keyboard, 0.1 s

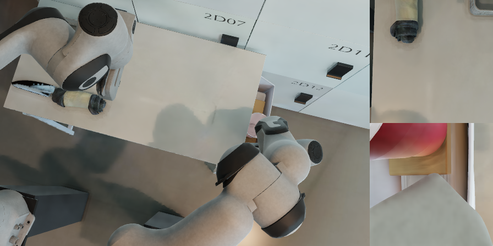R 280 1493 113, -39 92 2, 89 38 -26, 49. L -159 994 303, -1 100 0, 25 0 97, 76. Camera 1346, 0 99 16, 100 0 0

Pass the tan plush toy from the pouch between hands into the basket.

R> d6 r22 e1 j1 x5 L> z2
